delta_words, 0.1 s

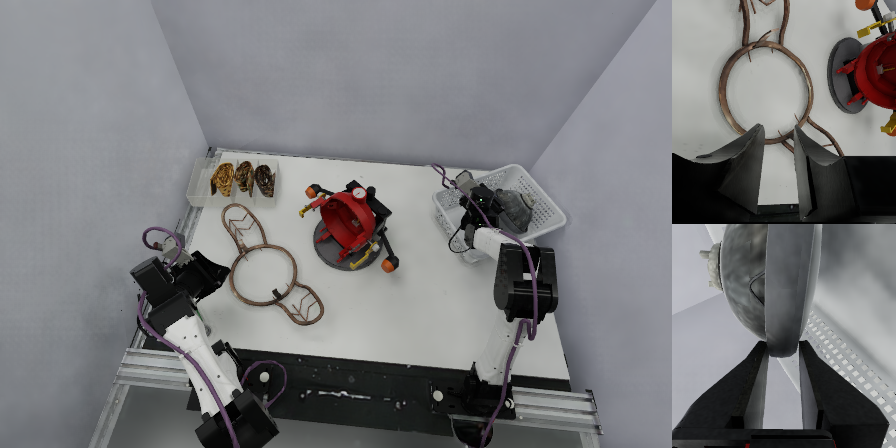R 507 867 631, 52 35 78, -50 86 -6, 25. L -273 818 373, 19 52 83, 79 -58 19, 27. Camera 985, 2 84 54, 100 -2 0

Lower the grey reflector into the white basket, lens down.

R left 1 down 21 away 1 cw 1 tipright 4 close 25 L right 0 open 1
